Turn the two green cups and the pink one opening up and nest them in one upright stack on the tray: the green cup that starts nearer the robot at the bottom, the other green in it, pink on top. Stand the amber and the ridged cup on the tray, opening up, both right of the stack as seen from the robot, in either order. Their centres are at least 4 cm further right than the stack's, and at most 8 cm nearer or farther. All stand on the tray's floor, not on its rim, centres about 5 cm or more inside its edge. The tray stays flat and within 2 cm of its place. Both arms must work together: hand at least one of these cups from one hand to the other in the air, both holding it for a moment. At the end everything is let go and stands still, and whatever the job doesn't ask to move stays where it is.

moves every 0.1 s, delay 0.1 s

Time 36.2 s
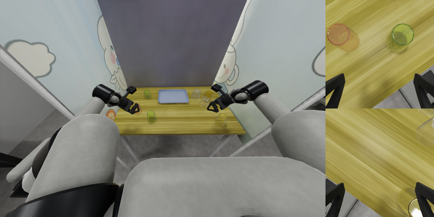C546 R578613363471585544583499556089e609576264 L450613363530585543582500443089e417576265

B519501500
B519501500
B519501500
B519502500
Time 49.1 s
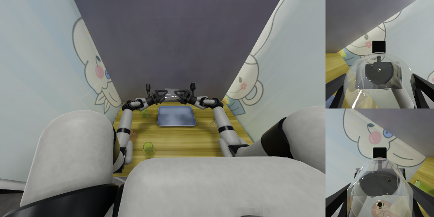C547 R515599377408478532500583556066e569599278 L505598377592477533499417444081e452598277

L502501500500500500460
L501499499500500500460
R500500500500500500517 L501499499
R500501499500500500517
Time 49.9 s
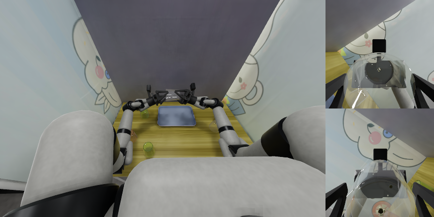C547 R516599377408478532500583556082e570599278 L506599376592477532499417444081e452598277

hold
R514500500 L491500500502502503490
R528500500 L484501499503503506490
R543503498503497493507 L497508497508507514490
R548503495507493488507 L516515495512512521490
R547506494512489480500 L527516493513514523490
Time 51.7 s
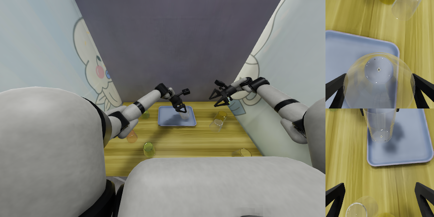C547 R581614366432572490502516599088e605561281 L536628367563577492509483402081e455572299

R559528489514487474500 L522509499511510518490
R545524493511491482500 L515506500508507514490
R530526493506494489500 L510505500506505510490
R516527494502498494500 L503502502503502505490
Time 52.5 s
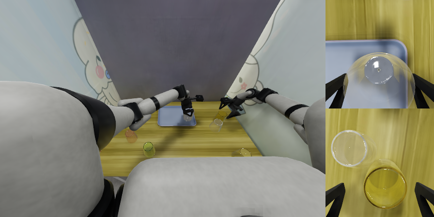C547 R603633360461592494488501599088e607558279 L545633365541591497496499400081e467566304

R500497502 L497500501
hold
hold
R500504502 L499504502
R500509505 L499508503
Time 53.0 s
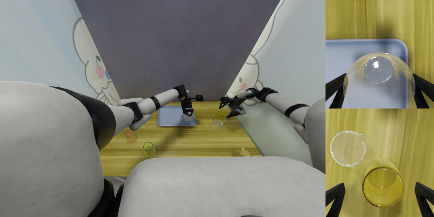C547 R603633361461592495487500599088e606558280 L544633366540591498496499400081e467566304

R499514504 L501511502
R497516502 L505510500
R498516501 L505508499
R499517500e488504511 L503506500
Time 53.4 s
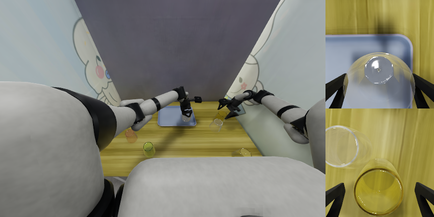C547 R603638362462592495487500599088e603561283 L543637366539592497496499400081e468567304

R499513499e490501510 L503502501
R499508500 L504500501
R498502502 L504498501
L504498500
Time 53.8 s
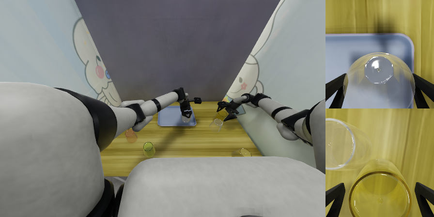C547 R603643362461592495487500599088e600562285 L543639367539592497496499400081e469568303

R501499500500500500460 L503498500501500499514
R501499500499500500460 L502499501501500499510
R501499500499500500460 L502499500500500499509
R500499500500500500460
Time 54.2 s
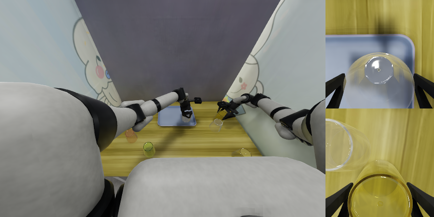C547 R603643362461592495487500599065e600563286 L544639367539592498497499400088e469568303

R500499499500500500460
R500499500500500500460
hold
R501486499 L500485500
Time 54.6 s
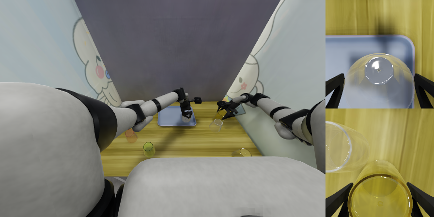C547 R602643363461592495487500599065e600562286 L544639367540592498497499400089e469568303

R500470499 L500471500
R503451502 L491463502497497495500
R506440503 L482463504493493490500
R493439505499503502490 L465475507488488484500
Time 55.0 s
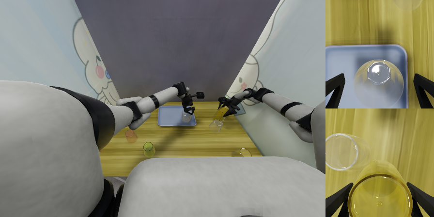C547 R601631362460591495487500599065e605556282 L546626367547588497497499400089e464566303

R477445505496504505490 L460485505486486479500
R455458507493506510490 L458492502484485477500
R441466509492507514490 L461493500484486477500
R439477508490509517490e490494512 L464488502485487476500
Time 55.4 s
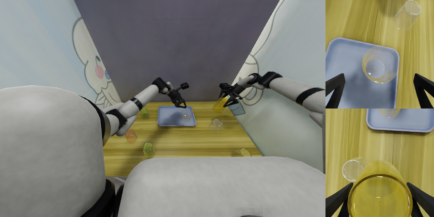C547 R590611365451587493495506600065e608546280 L531617371573569495514478404089e451572298

R441482508489510519490e488498514 L466487502485488475500
R448486510487513522490 L466488501485487475500
R453489510486514524490 L467488501485487475500
R454493508485515524490 L468487501485488475500
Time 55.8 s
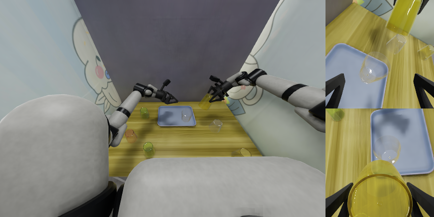C547 R567604368427567489507524597065e604547284 L517609374593537501519453414089e444581290

R453496507485515525490 L467487501484488476500
R454497507485515525490 L467487501484487475500
R454495508485515525490 L467486502484487475500
R454495508485514525490 L471489502486489477500
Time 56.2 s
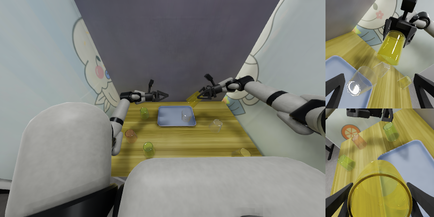C547 R549602371407535497515548587065e600555287 L502602376599503516514431429089e443589283

R453494507485514525490 L477489503488490479500
R453494506485514525490 L483492502490492485500
R454495506485514525490 L488496500493495489500
R458496505486513523490 L497497499496499494500
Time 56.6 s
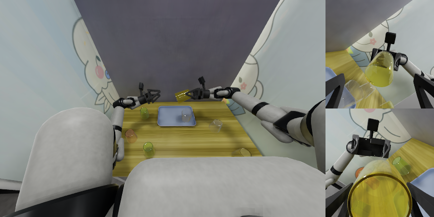C547 R531599375401502514512569571065e596566286 L492598378593481531503419441089e445594279

R462497504487511521490 L500498499
R472496504490508516490
R480496503494506511490
R491495503498504506490
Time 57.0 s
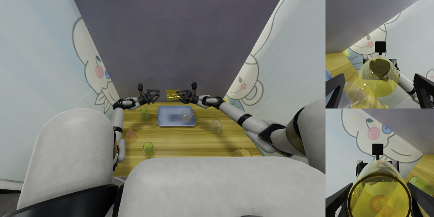C547 R518599377406481530502582557065e591578284 L492598378592479533501418443089e446595278

R497495502
R501496502
R501495502
R500495502
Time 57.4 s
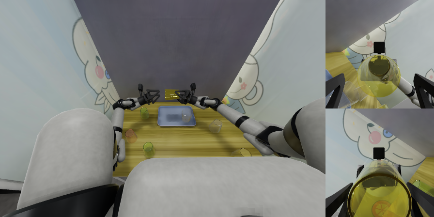C547 R516599377408479532500583557065e590580283 L492598377592479532501417444089e446595278

R500497501
R500498501
R499498500
hold
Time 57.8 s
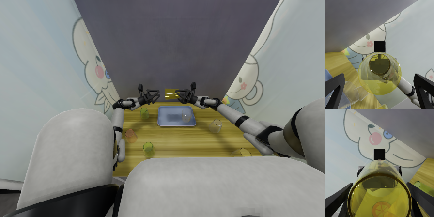C547 R516598377408478532500582557065e590580283 L492598377592479532501417444089e446595278

hold
hold
hold
L511498501
L523498501
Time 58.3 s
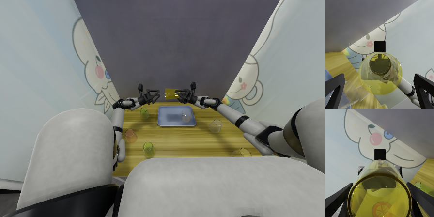C547 R516598377408478532500582557065e590580283 L492598378592479533501417444089e447596278

L528497500
L527498498
L519501498
L516500499
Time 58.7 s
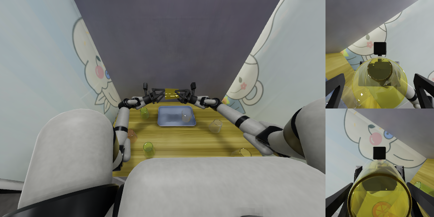C547 R516598377408478532500582557065e590580283 L501597378592479533501417444089e451597279

L511500499
L507499499
L503500500
L502500500
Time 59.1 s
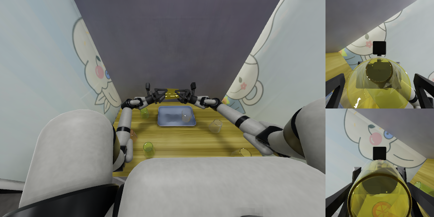C547 R516598377408478532500582557065e590580283 L504597378592479532500417444089e453598278

L502500500502499500460
L502499500502499500460
L502499499501500499460
L502499499501500499460
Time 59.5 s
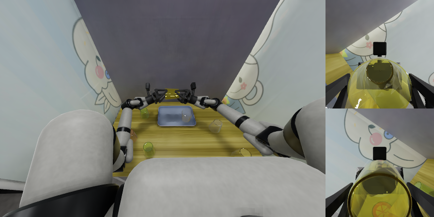C547 R516598377408478532500582557065e590580283 L504597378592479533501417444074e453598278

L502499499501500500460
L502499499501500500460
R500500500499500499517 L502498499
R500500500499500499517 L502499499
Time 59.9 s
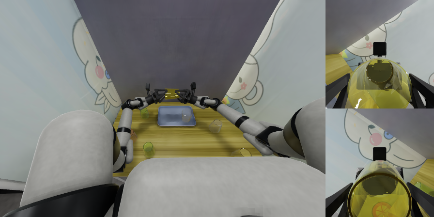C547 R516598377408478532500582557066e590580283 L504597378592478533501418443074e453598278

R501500500500500500515 L502499500
L496499502
L496499502
L497499501
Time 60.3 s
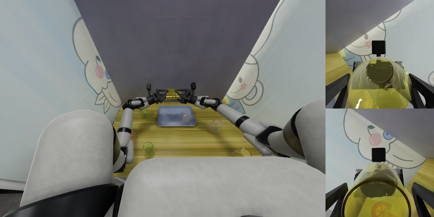C547 R516598378408478533500582557081e590580283 L506597377592478532500418443074e453599278

L498499501
R514500500 L490499501501502503490
R528500500 L482500501503504506490
R532506485503497493508 L492503502508508515490
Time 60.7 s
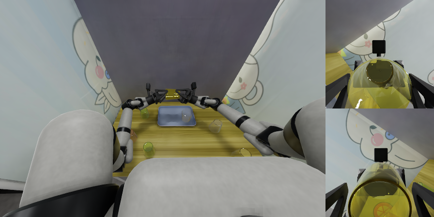C547 R518597377408476532499582557081e592579282 L504597377593479530500418442074e452597279

R529512469506494488508 L507506502512511522490
R513514450511489483505 L515505502513513524490
R502522438513487479500 L513504503514513524490
R493525434513485478500 L511506504514513524490
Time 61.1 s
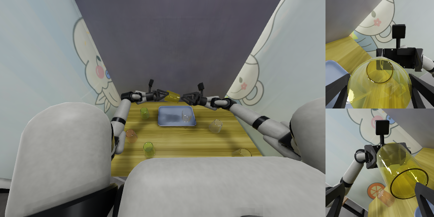C547 R526600364402490519506574567088e602573276 L506601378599504514513431429074e445587286

R492524438514486477500e522482476 L512507504513513524490
R482522445515486477500e514487483 L513507504513513524490
R473523450514485478500 L513505504514513524490
R464521458515485478500 L512505504514513523490
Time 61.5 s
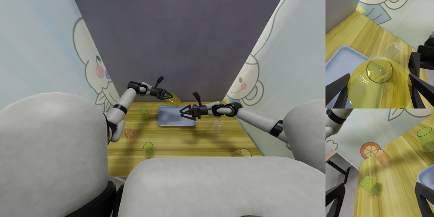C547 R520609339402521499511556582089e610567268 L512606378593537499519451415074e444576294

R456516463516485478500 L512506504513513523490
R450513469516485479500 L513507504513513523490
R446512469516484479500 L514506504514513523490
R446511470517484479500 L515511504514513523490
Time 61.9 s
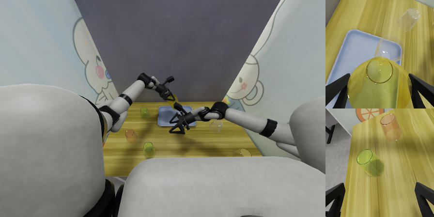C547 R503619323417553486507535594089e605568273 L516612379574567493515474404074e448566300

R445509471517484480500 L515518505513513523490
R446510473517484480500 L515531505511511520490
R447510474517484481500 L515539505510509516490
R459512482515486483500 L512534503508506512490
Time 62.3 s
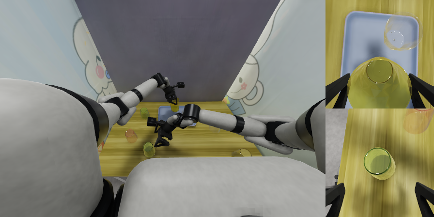C547 R483627309441579484492514599089e589572286 L521622381549587496502494400074e456561304

R469514488513488486500 L509525501505505508490
R485515497510492490500 L505511501503503504490
R495514500507495493500 L503502501
R500508504504498496500 L501499502
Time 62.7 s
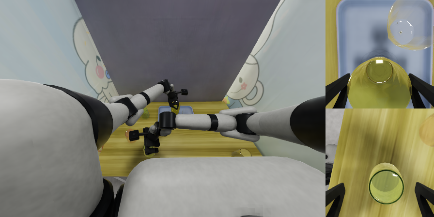C547 R472633304459590488479503598089e572571296 L523632381540592497497498400074e463563305

R501503502502499498500 L501499502
R499499501 L501499502
L501499502
hold
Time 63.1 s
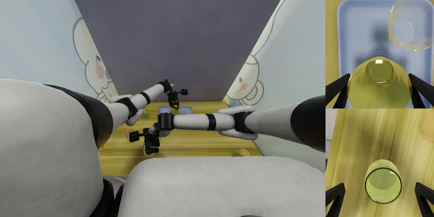C547 R473635305461592490478502598089e570571297 L524632381540592498497499400074e463563305

hold
hold
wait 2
R499505502 L501503500
R499510504502500500500 L501507499
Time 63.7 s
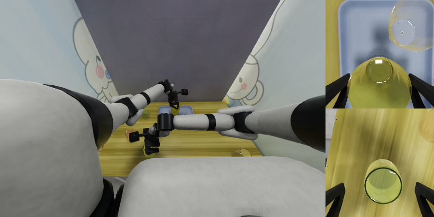C547 R473636305462592490478501597089e570571297 L524632381539592499497500400074e463563305

R499515502 L501511499
R498517499 L500514499
R498519498 L500514498
R498518498 L500509499
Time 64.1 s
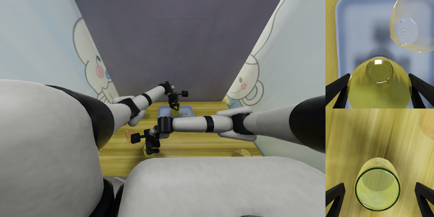C547 R473642307463592493478499597089e569572296 L524636381538592499496500400074e465563305

R498513498 L501503500
R498509498
R498504498
R498501499
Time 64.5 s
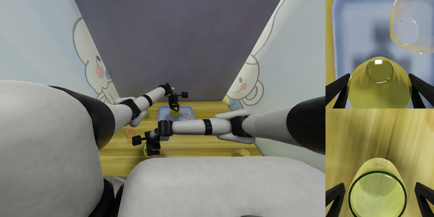C547 R474647307463592492478499597089e569574295 L524637381539592499496500400074e465564305

R498499499500500501460 L499500500500499499515
R498499499500500501460 L500500500500499499515
R498499499500500501460 L500500499500500500514
R498499499499500501460
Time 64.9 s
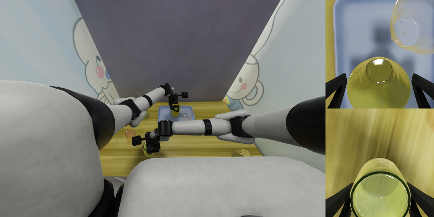C547 R473647306463592492478499597063e569574295 L525637381539592499497501400086e465565305

R499499499500500501460
R499499499500500500460
hold
R500485500 L499485500
R500471499 L499471500
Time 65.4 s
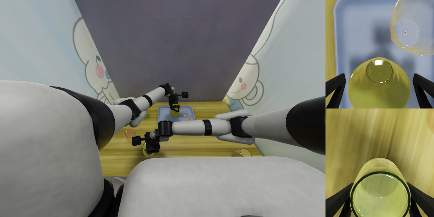C547 R473647306462592492477499597063e569574295 L525636381540592500497501400087e464564305

R504460505496502504490 L494464499496497495500
R509457517494506508490 L489463499493494489500
R522469531490511513490 L479473499489489482500
R526479534485513518490 L475483497486486478500
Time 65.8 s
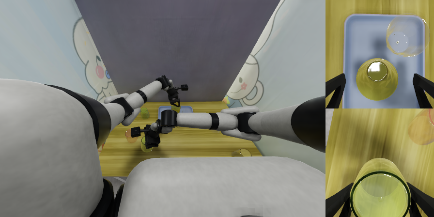C547 R473631310452587490482502598063e575571295 L524622381551586497501496400087e458563304

R531485539483516520490 L475491494484485476500
R530487534483515520490 L478493491483486475500
R526484533483514521490 L480489492484487475500
R525483535483514521490 L480488494485487475500
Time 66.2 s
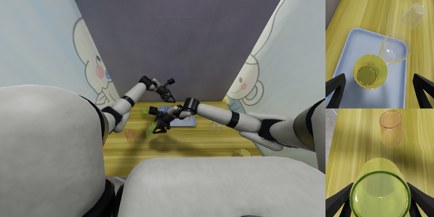C547 R483622327426566487500519598063e590573287 L515614381579561496516473405087e448570299

R525483536483514522490 L481488494485487475500
R526483535483514522490e505518484 L480489493484487475500
R525482536483515522490e500518487 L481488492484487474500
R522482536484514522490 L481487494485487474500
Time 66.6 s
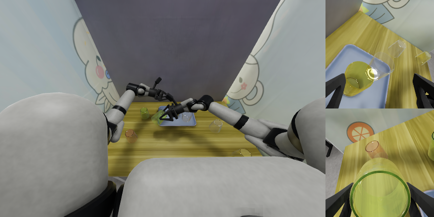C547 R494614344408538493510542590063e593579280 L507607380596528504519447417087e443578292

R521480536484514523490 L481489495485487475500
R520476538485514524490 L481488495485487475500
R521476539485514524490 L483489495486488477500
R521477539485514523490 L488490495488490479500
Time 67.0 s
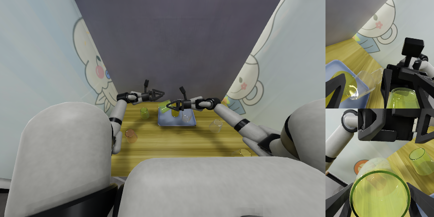C547 R504606360401507509512564576063e591584278 L498601379598495521511427433087e443588284

R519478535486512521490 L492493496491493484500
R517480532487511519490 L495495497493495488500
R512484524491508515490 L498496499496498494500
R508488517493506511490 L501498499
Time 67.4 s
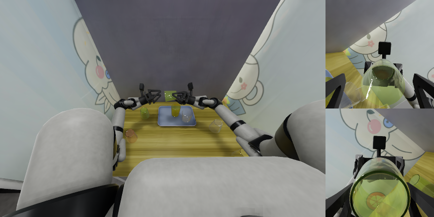C547 R512599374405483527504579561063e586588280 L494598378592479532501418443087e446595278

R503493507496503506490
R501496502
R501497500
R501495501
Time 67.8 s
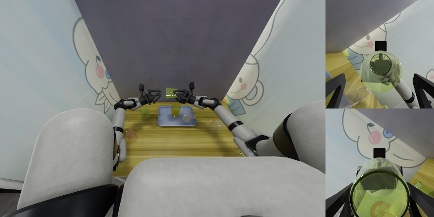C547 R514598377408479532501582558063e584589280 L494598378592478532501418443087e447596278

R501495501
R500496501
R500497500
R500498500
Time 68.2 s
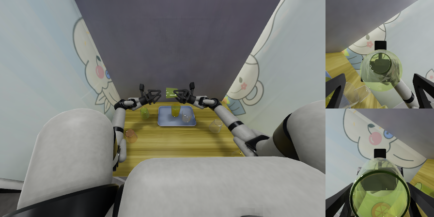C547 R514597377408478532501582557063e584589280 L494598377592478532500418443087e447596278

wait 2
L510497502
L521494504
L525492502
L525495500
L518498500
